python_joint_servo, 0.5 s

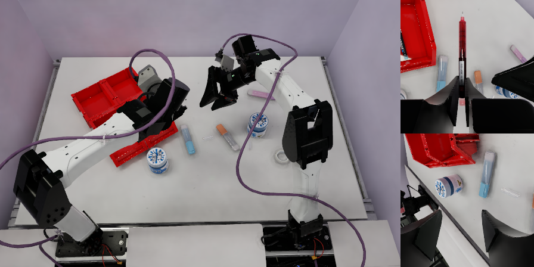R joints 18 120 108 -56 -43 15, 392 -52 165, 7 74 -67, 24 -67 -70, 52. L joints -45 90 78 -34 -34 -65, 353 51 212, 81 -2 -58, 32 -82 47, 9. Camera -180 -4 953, 50 -2 -86, -3 -100 1
right.servo_j([0.320, 2.091, 1.893, -0.983, -0.742, 0.256])
right.gripper.move(0.052)
left.servo_j([-0.783, 1.573, 1.362, -0.595, -0.590, -1.126])
left.gripper.move(0.009)

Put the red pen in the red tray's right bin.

right.servo_j([0.361, 1.974, 1.701, -0.974, -0.452, 0.084])
left.servo_j([-0.572, 1.742, 1.518, -0.818, -0.496, -1.092])
left.gripper.move(0.000)
